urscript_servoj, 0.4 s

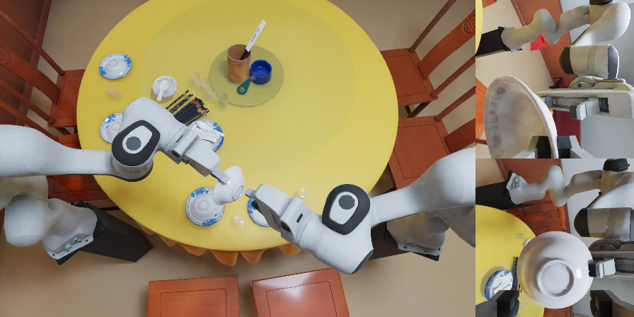R joints 55 -7 -25 -118 -89 136 57, -24 -33 521, 54 78 -31, 17 26 95, 57. L joints -28 -9 -5 -118 -84 138 58, 21 41 545, -55 -78 -32, -27 -20 94, 4. Camera -225 -5 1264, 39 2 -92, 1 -100 -1
servoj([0.9660, -0.1302, -0.4360, -2.0588, -1.5508, 2.3799, 0.9927]) # right
rq_move(68) # right
servoj([-0.4844, -0.1540, -0.0956, -2.0522, -1.4597, 2.4085, 1.0173]) # left
rq_move(242) # left

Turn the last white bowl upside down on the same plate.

servoj([0.9652, -0.1291, -0.4386, -2.0570, -1.5453, 2.3816, 0.9862]) # right
rq_move(61) # right
servoj([-0.4840, -0.1496, -0.0952, -2.0459, -1.4590, 2.4068, 1.0169]) # left
rq_move(255) # left
